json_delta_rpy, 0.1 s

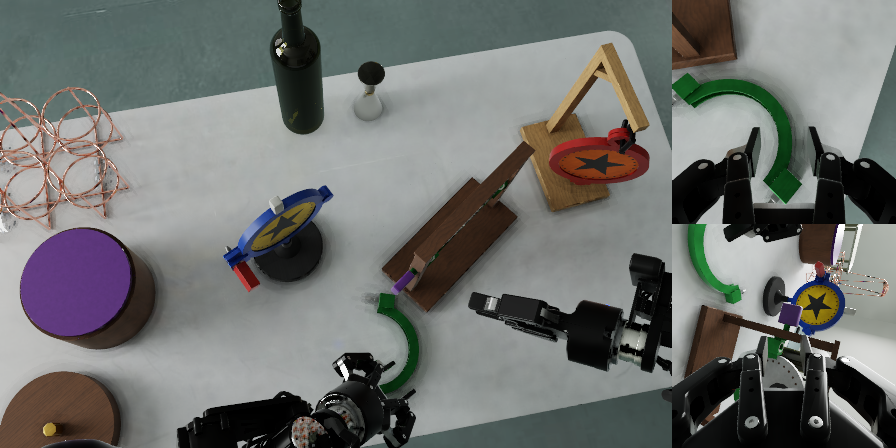R 327 -173 167, 45 79 -42, 11 41 90, 35. L 255 -62 40, 27 -55 -79, -89 -45 1, 45. Camera 202 34 1011, 29 -4 -96, -14 -99 0

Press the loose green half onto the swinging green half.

{"right": {"grip": 0.41}, "left": {"position": {"x": 0.1, "y": -0.1, "z": -3.4}, "rotation": {"roll": 0.1, "pitch": -0.1, "yaw": -0.1}, "grip": 0.52}}
